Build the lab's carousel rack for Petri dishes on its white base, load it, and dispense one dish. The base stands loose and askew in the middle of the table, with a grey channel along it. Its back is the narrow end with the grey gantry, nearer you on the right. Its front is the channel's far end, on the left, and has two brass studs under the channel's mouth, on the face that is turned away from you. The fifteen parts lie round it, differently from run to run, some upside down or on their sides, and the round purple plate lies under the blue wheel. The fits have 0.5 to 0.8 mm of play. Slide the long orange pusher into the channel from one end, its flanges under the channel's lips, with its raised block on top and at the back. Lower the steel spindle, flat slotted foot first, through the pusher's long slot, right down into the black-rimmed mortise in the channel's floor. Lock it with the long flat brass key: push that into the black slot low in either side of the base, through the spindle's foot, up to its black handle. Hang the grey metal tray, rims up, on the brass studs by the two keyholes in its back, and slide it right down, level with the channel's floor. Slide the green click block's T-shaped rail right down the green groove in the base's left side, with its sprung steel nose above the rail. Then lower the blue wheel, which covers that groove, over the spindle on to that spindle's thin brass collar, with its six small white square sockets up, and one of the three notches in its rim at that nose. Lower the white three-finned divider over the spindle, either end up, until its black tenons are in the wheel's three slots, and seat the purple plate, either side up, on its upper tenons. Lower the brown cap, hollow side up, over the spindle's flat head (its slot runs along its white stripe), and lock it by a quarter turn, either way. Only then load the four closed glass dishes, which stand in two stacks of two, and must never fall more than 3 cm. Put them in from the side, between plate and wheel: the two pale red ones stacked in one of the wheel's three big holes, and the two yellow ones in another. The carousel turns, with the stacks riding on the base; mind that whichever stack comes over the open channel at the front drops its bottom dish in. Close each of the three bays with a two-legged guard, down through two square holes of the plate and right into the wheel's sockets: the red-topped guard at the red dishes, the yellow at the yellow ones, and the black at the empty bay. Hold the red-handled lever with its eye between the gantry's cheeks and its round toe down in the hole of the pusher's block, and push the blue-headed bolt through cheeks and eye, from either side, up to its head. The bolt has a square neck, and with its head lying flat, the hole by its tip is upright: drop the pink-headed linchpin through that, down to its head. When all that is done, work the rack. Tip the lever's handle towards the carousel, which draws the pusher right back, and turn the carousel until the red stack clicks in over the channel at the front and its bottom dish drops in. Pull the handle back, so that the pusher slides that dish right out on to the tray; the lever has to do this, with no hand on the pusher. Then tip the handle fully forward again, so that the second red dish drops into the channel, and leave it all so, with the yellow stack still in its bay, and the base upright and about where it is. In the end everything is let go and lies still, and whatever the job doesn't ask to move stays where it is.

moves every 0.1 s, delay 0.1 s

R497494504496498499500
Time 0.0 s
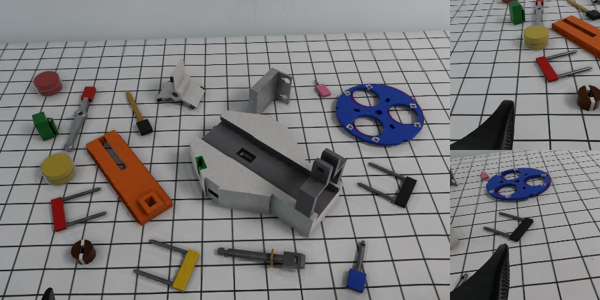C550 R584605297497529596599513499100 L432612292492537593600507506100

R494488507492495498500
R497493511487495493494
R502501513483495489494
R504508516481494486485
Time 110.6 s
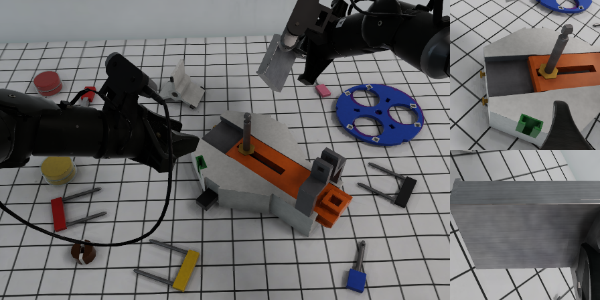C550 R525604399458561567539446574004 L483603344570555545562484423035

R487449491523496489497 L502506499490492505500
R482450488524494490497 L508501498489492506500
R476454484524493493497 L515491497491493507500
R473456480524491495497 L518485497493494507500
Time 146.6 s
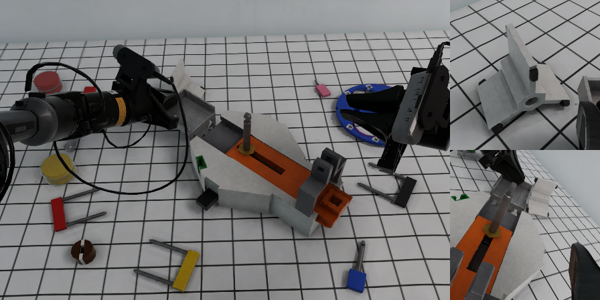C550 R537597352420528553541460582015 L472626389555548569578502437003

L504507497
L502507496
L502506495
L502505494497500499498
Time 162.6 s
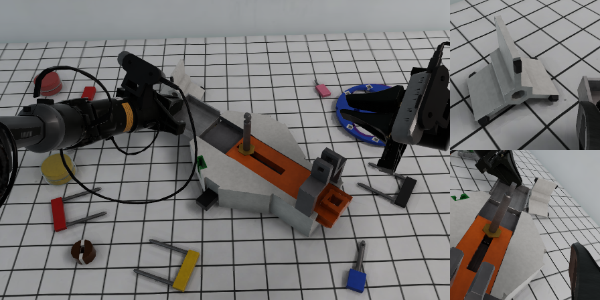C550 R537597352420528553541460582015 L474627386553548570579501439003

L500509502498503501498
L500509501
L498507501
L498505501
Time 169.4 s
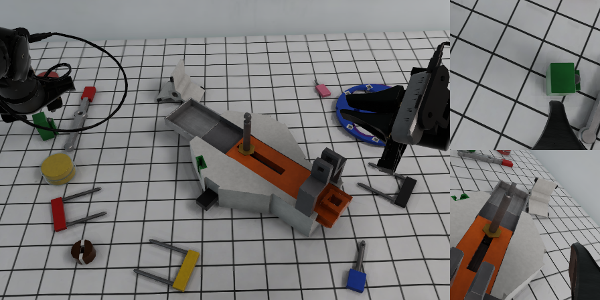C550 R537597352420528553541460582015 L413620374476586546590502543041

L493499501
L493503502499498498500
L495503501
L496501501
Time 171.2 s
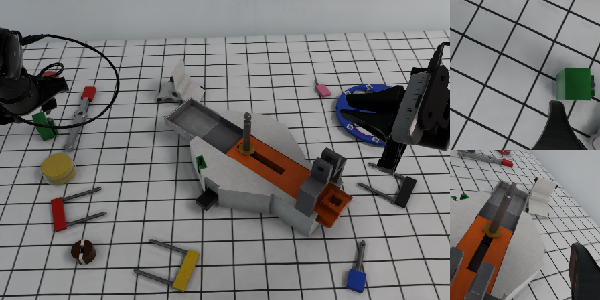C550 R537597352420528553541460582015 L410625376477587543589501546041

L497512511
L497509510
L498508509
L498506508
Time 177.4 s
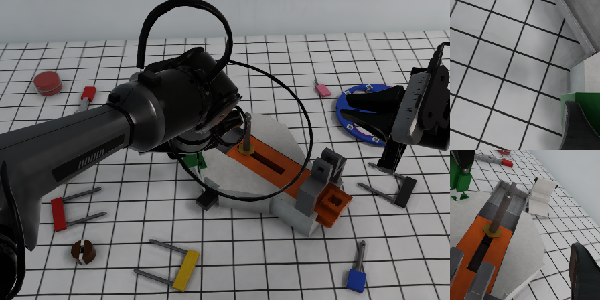C550 R537597352420528553541460582015 L481615351482586548593499536022

hold
L501503501500501501505
L501504500
L501505500
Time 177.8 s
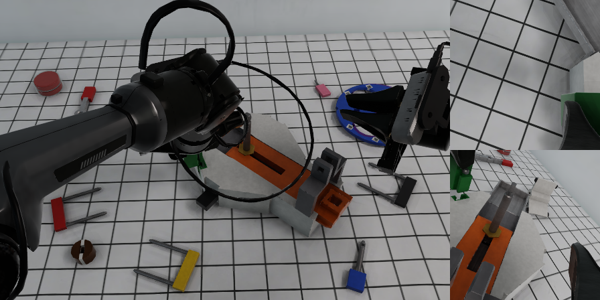C550 R537597352420528553541460582015 L481615351482586548593499536022

L501506500499501500500
L501505500
L501504500
L500504500
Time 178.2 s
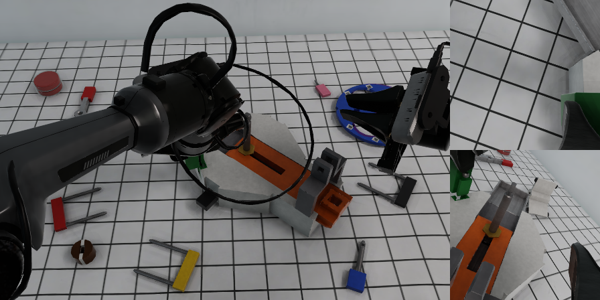C550 R537597352420528553541460582015 L481616351483586548594499535022

L500504500
L499505500
L499506500
L499506500
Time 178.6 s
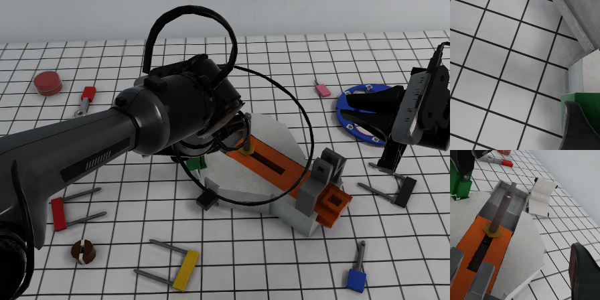C550 R537597352420528553541460582015 L481617351483586548594499535022

L499506500
L499508500
L499511500
L500510500
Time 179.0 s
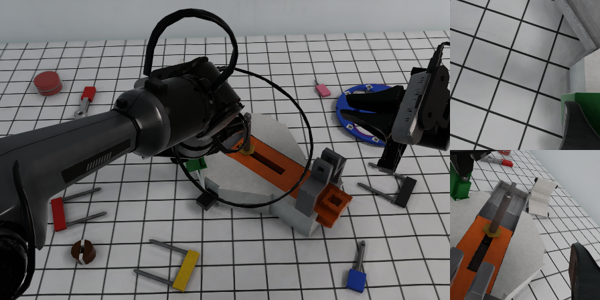C550 R537597352420528553541460582015 L481618351483586548594499535022

L500509500
L500509500
L500509500
L500509500
L500509500
L500509500
L500509500
L500509500
L500509500
L500509500
L500509500
L500509500
L500504500
L500500500
L500496500
L500493500
L500493500
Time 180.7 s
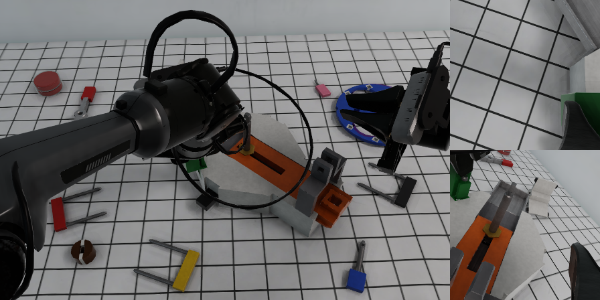C550 R537597352420528553541460582015 L481618351483586548594499535022

L500493500
L500493500
L500494500
L500494500
L499494500
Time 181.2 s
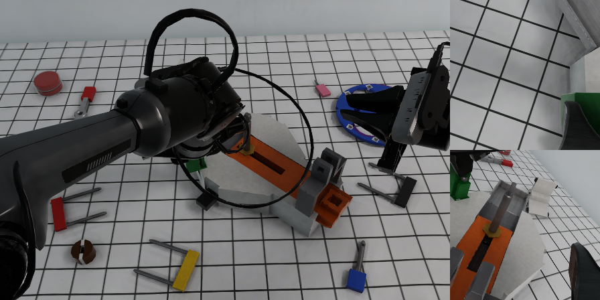C550 R537597352420528553541460582015 L481618351483586547594500535022

L500495500
L499496500
L499497500
L499498500
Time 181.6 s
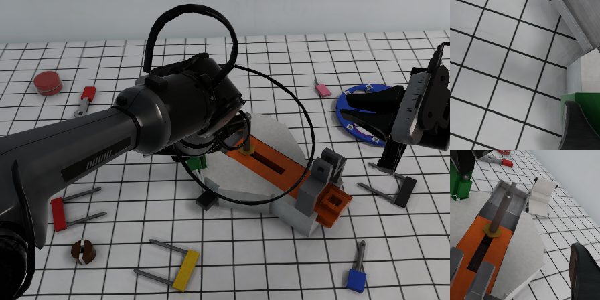C550 R537597352420528553541460582015 L482617351483586547594499535022

L499498500
hold
L499500500
L498502500500501500500
L498503500
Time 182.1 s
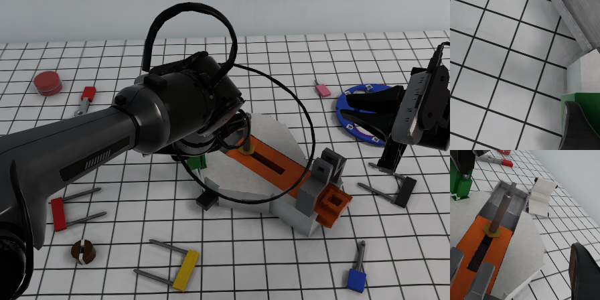C550 R537597352420528553541460582015 L482616351483586548594499535022

L498503500
L498505499
L498507499
L500507499
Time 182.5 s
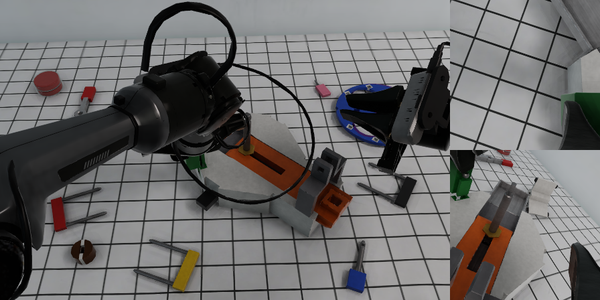C550 R537597352420528553541460582015 L481617351483586547594500534022

L501506499
L500505500
L498505500
L499505501
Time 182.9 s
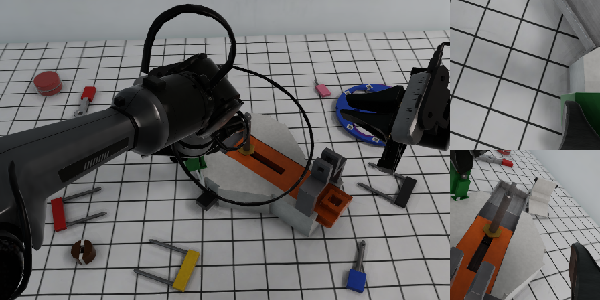C550 R537597352420528553541460582015 L481617351483587547594500534022

L500504502
L501504502
L503504501
L502504499
L501504499
L499505501
L497505502
L499505503
L502505502
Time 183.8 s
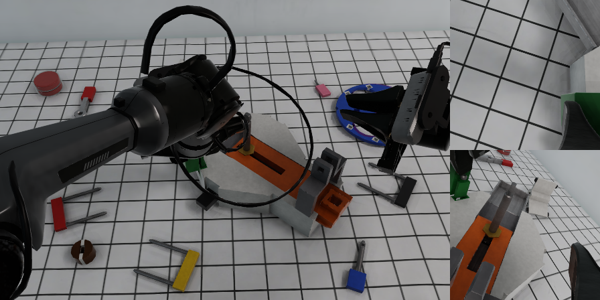C550 R537597352420528553541460582015 L481617351483587547594500534022

L502505501
L501506500
L501509500
L500512500
L500511500
L500510501
L500508501
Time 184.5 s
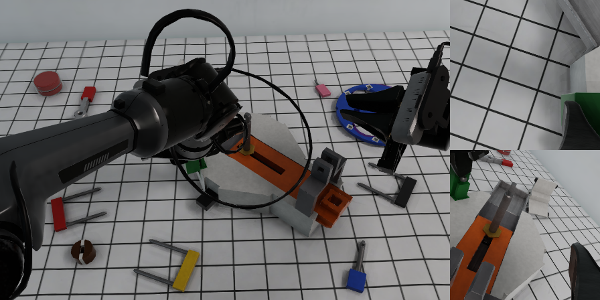C550 R537597352420528553541460582015 L481618351484587547594499534022

L499508500
L499507500
L500507500
L500506500
L500505500
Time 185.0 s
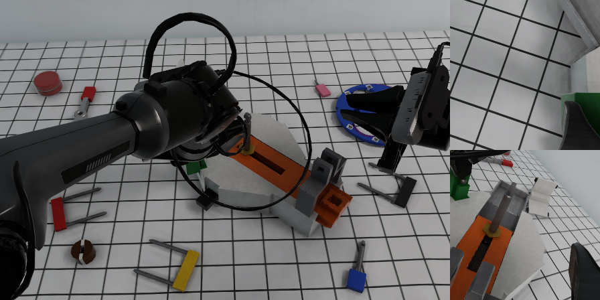C550 R537597352420528553541460582015 L481620351483586547594499534022

L500502500
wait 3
L500504500
L500508501
L500510501
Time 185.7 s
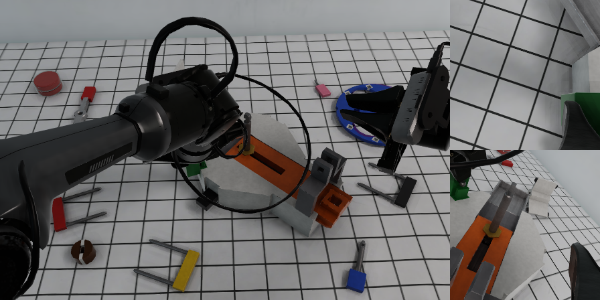C550 R537597352420528553541460582015 L481621351483586547594500534022

L500509501
L500508501
L500508501
L500508501
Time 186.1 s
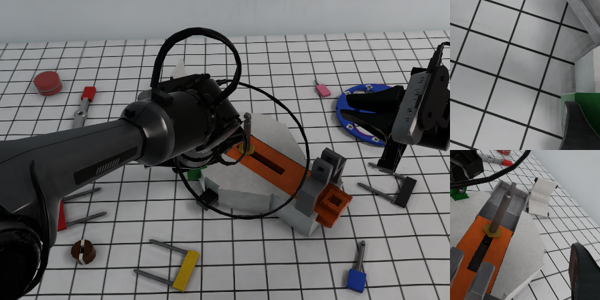C550 R537597352420528553541460582015 L481624351483587547594500534022

L500507501
L499504501
L500504501
L500504500
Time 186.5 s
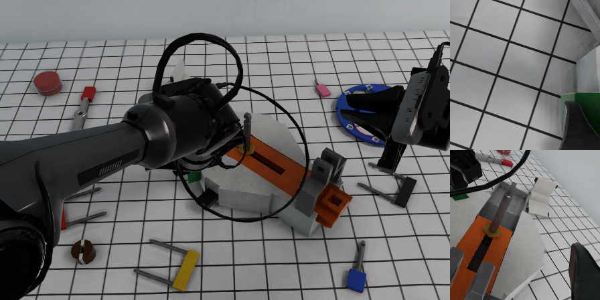C550 R537597352420528553541460582015 L481625351483586547594500534022

L500504500
L500504501
L500504501
L500503500
L501503500
L501503500
L501503500
L501503500
L501503500
L501503500
L501503500500500500514
L501503500500500500512
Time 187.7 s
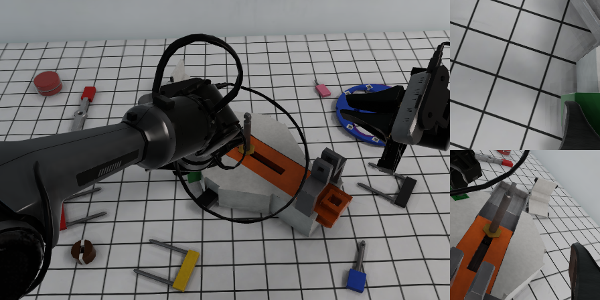C550 R537597352420528553541460582015 L481625351483586548594500534026

L500502500500500500508
L498500499
L499496499
L499496499
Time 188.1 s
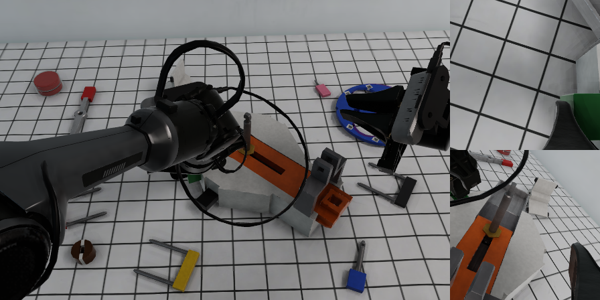C550 R537597352420528553541460582015 L482627351484586548594499533033

R506500512501504499500 L501485493
R512501523501509498500 L502474487
R519507534501514498500 L504470485500502498500
R523512540500517498500 L506470486501505496500
R522514538499517498500 L507476488501507495500
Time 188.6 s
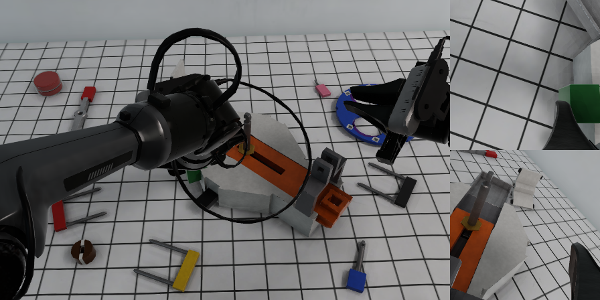C550 R541599360427529562549459577015 L482619348485586549594498533033

R522517536498517497506 L507486492502511493500
R523520535496518497506 L508493496502514491500
R522520531496516498500 L508496499502515490500
R525521530495517498500 L506497500503515490500
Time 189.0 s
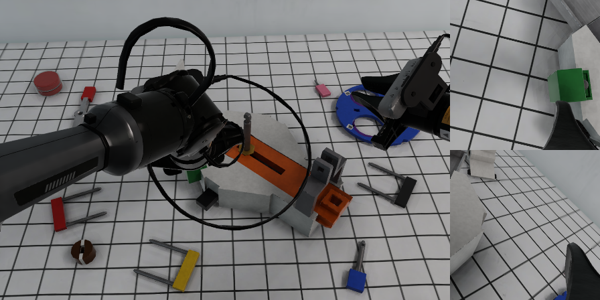C550 R549605371441533573561459568020 L483617346498586550597490521033

R527521529495518497500 L505497499503516489500
R524517524496516497500 L505497499503514490500
R527517521495517497508 L505496499503514491500
R531518521494518497508 L505495499503514491500
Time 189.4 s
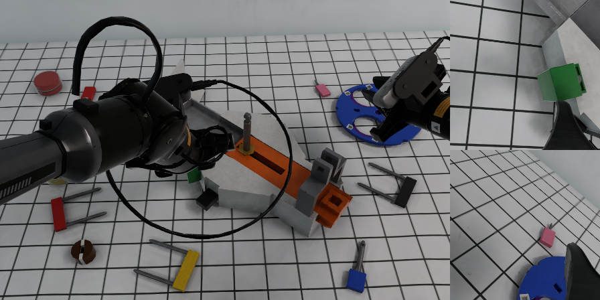C550 R556611378454539580570460559022 L483617345512585551598482508033

R526514517495515498500 L504494500503512493500
R529516514493516498500 L504493500503511493500
R532517513491517498500 L503493500504511493500
R525513510493513498500 L503493500504508494500
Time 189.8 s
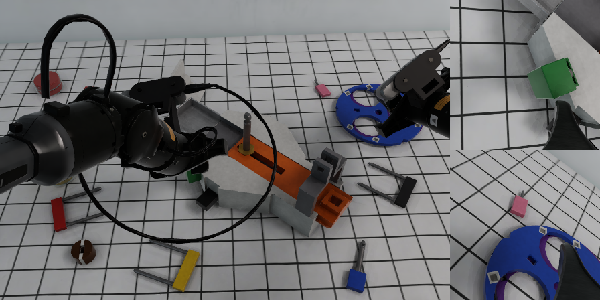C550 R566618384473546584579462547028 L483618344526584548596474494033

R526515506490514499507 L503491501504509494500
R528517505488515500507 L502490502505509493500
R528521499483516500507 L503488502506512493500
R525525492479515501500 L502487502507512492500
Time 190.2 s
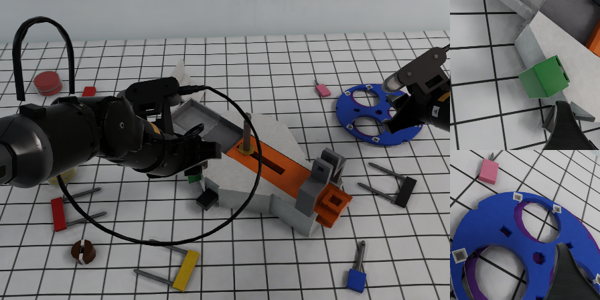C550 R574623386487557581586466538036 L484617343536580547593468483033

R518520491482511502500 L502486502508512492500
R513514493487507502500 L502485502508513492500
R509505498490506504500 L503484502509514492500
R508499501490506506500 L504483501510515492500
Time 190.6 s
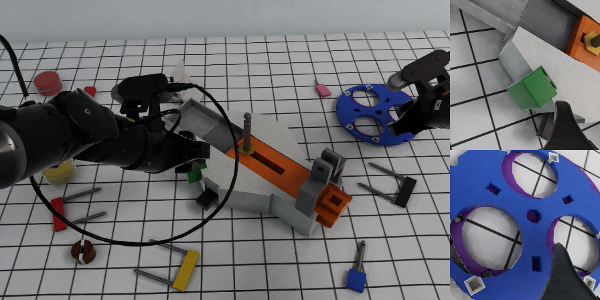C550 R578628383494570571590473535037 L483613344549573547587463468033

R502497498485505509500 L504481498511516491500
R496497493481503511500 L503480497512517491500
R491497490481500512500 L503479494514519490500
R487497489482497511500 L503478492515520490500
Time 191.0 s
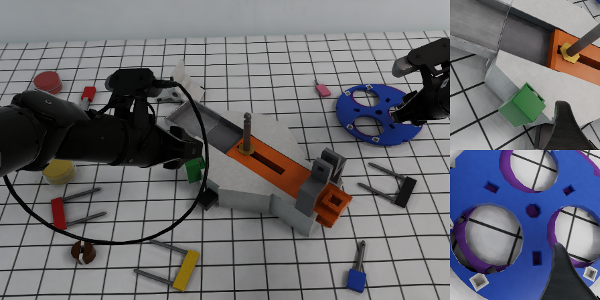C550 R578627382489581558593488534037 L483609345563563546577461449033

R487503494487496509500 L501476491517519490500
R489508499490497506500 L500476492517517490500
R493508501494498504500 L500481494513512493500
R497505501497499502500 L500482497511508494500
